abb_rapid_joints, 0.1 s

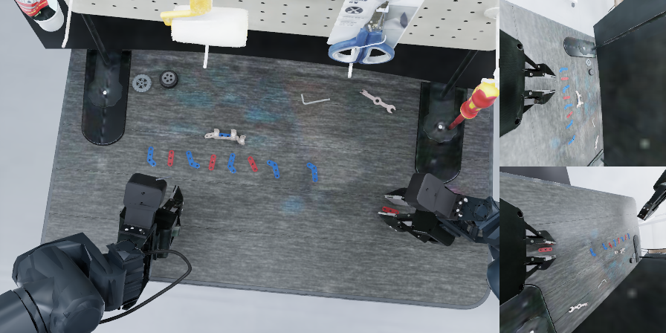R joints -50 -33 93 -43 -42 -9 41, 510 -202 19, 21 61 -77, 95 -31 1, 26. L joints -36 48 -75 -98 81 14 41, 487 173 85, 69 -11 -71, -16 -99 0, 26. Camera 258 17 1245, 24 2 -97, 9 -100 0
T_ROB_R: MoveAbsJ [-49.9,-33.0,92.8,-42.7,-42.4,-8.6,40.7], vmax, fine, tool0;
T_ROB_R: g_MoveTo 25.7;
T_ROB_L: MoveAbsJ [-36.1,47.7,-75.4,-97.8,80.9,13.9,41.5], vmax, fine, tool0;
T_ROB_L: g_MoveTo 25.8;

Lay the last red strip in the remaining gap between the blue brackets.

T_ROB_R: MoveAbsJ [-49.8,-33.1,92.9,-42.9,-42.4,-8.1,40.6], vmax, fine, tool0;
T_ROB_R: g_MoveTo 25.9;
T_ROB_L: g_MoveTo 25.6;
